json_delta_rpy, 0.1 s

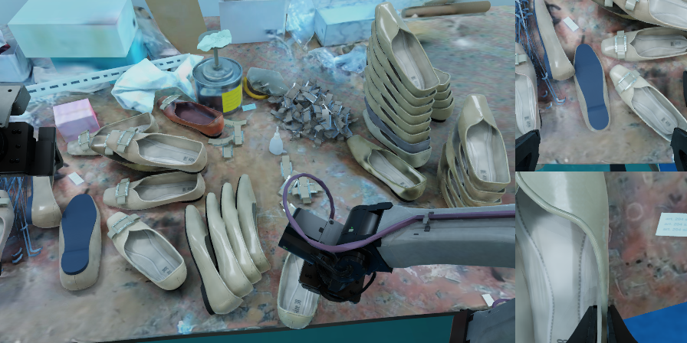R 152 -105 66, 19 4 -98, -39 -91 -11, 6. L 269 355 317, 48 2 -88, 0 -100 -2, 90. Camera -115 35 728, 64 -5 -77, -7 -100 0

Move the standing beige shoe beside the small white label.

{"right": {"rotation": {"roll": 0.2, "pitch": -0.1, "yaw": 0.0}, "grip": 0.00}}
